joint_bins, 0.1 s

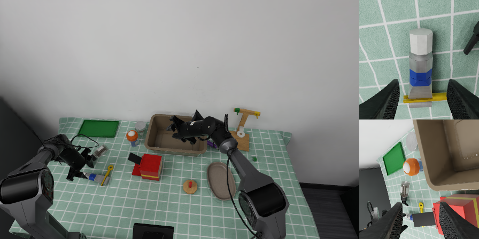R joints 26 107 -94 39 47 29, 418 6 232, 34 66 -66, -23 -63 -74, 39. L joints 22 102 -62 -12 58 -52, 292 377 64, -2 -15 -99, 99 -16 1, 48. Camera -58 -51 872, 65 4 -76, 7 -100 1

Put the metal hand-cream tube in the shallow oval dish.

127 129 126 128 127 143 103 128 128 128 128 128 128 126
